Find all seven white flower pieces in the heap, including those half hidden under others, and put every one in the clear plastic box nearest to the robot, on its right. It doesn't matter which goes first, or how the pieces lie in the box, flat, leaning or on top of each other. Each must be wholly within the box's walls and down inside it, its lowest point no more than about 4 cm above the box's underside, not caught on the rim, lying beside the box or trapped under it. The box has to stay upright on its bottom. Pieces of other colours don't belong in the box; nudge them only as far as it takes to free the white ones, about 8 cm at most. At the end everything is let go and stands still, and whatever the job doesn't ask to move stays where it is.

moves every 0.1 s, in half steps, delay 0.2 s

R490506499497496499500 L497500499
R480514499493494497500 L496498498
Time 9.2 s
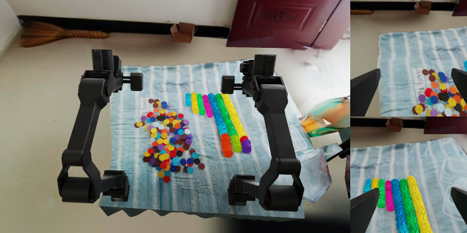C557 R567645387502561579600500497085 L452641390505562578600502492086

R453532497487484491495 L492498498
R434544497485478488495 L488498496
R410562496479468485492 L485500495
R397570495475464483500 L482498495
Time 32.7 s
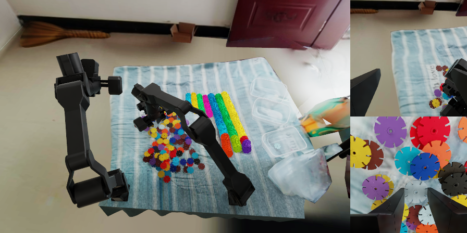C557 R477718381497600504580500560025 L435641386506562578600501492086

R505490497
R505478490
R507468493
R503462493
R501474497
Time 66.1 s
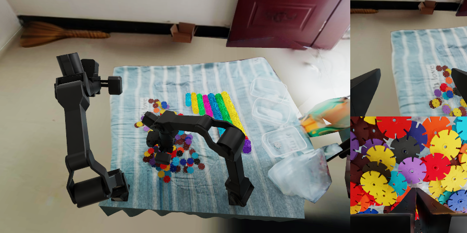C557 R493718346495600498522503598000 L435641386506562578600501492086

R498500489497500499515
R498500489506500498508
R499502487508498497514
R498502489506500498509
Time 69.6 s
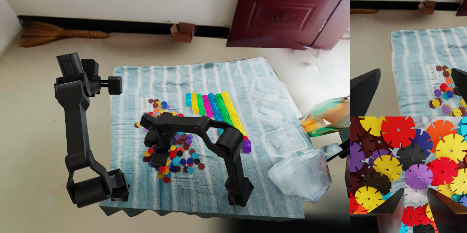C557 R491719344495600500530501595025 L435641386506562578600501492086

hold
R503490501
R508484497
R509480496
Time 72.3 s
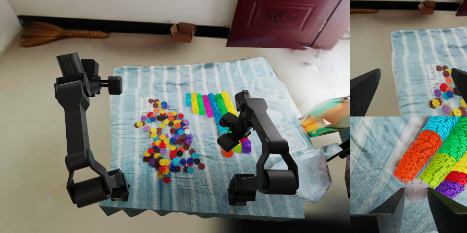C557 R571696348497600502581501558025 L435641386506562578600501492086

R639490509499532498500
R639494509500530500500
R629522508498528501500
R619550507497528499500
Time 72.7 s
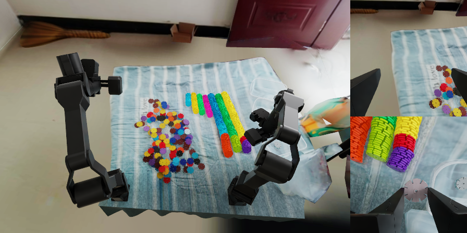C557 R599694350498600501592502539025 L435641386506562578600501492086

R570578505499516498500
R527592502
R503572501
R500546500
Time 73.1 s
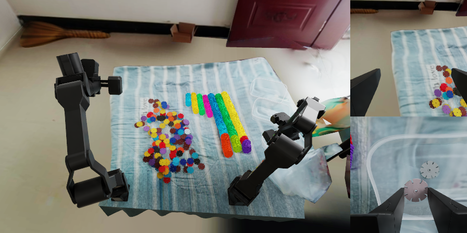C557 R615708350499600501596501527025 L435641386506562578600501492086

R499520503501500502515
R497510499499500503515
R501502502500500500509
hold
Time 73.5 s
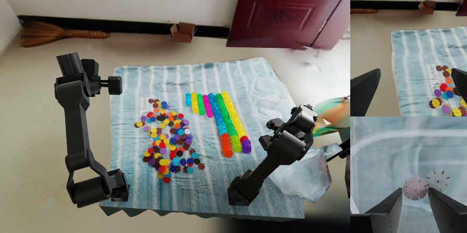C557 R614714350498600501596502527043 L435641386506562578600501492086

hold
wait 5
R500486500500498500500
R498470501500494500500
R497436502502486499496
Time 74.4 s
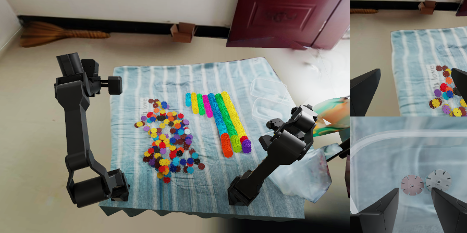C557 R615714350498600501596502527038 L435641386506562578600501492086

R494408502503478501500
R447414510503470501492
R401434520503464501500
R368470528500464500493
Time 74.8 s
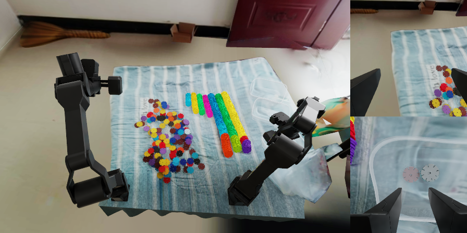C557 R611699351498600502591501541032 L435641386506562578600501492086

R362494526500468500500
R359512529501468502493
R361516527503470501500
R361522527502470499493
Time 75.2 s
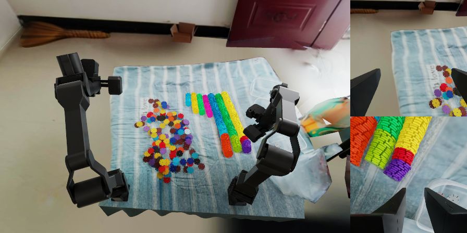C557 R584695357497600502578501562022 L435641386506562578600501492086

R361526527502470499500
R364528528501470502493
R364530528500470500500
R364532528503472501494
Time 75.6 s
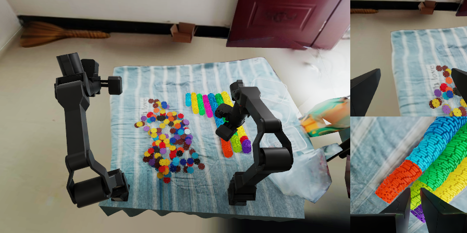C557 R556700363497600502563500578012 L435641386506562578600501492086

R364536528503470501500
R383538525502472499500
R398538523502474499505
R433528514500482500505
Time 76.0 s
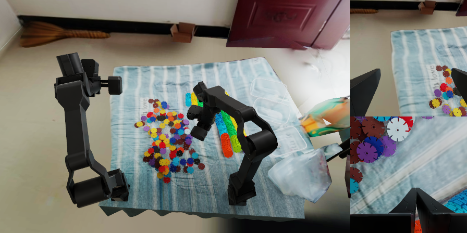C557 R529707368497600503546499589000 L435641386506562578600501492086

R459518510500490500505
R483508504500496500505
R496504500500498500505
R500502500500500500505
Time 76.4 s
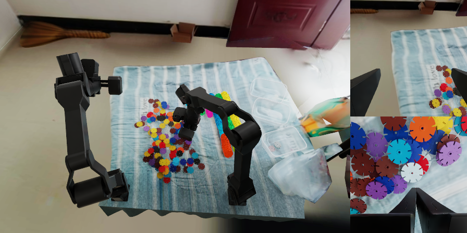C557 R519712370497600503538498593000 L435641386506562578600501492086

R500502500500500500505
R500500500500500500505
R500500500500500500505
R493508500500500500505
R487516501500500500505
R484522501500500500505
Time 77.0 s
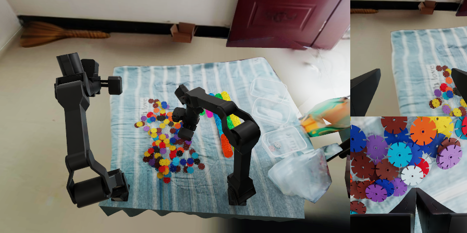C557 R519712370497600503537498593000 L435641386506562578600501492086

R485524503500500500505
R493522500500500500505
R497520499500500500505
R499510498500500500505
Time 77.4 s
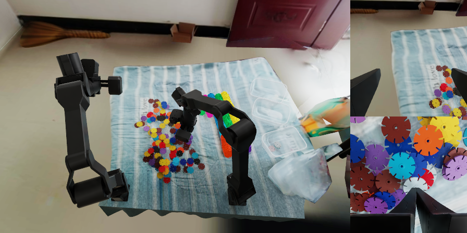C557 R516717371497600503537498593000 L435641386506562578600501492086

R500504500500500500505
R500502500500500500505
R502504496497500499505
R502504499497500499505
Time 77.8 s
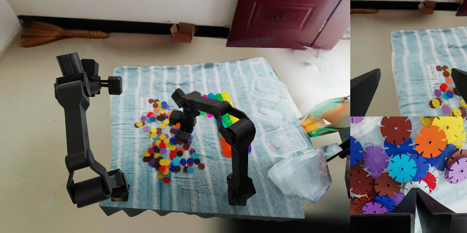C557 R516717371496600504538498593000 L435641386506562578600501492086

R501504497499500498505
R501504497499500498505
R501504497500500500505
R500502500500500500505
R502504499499500498505
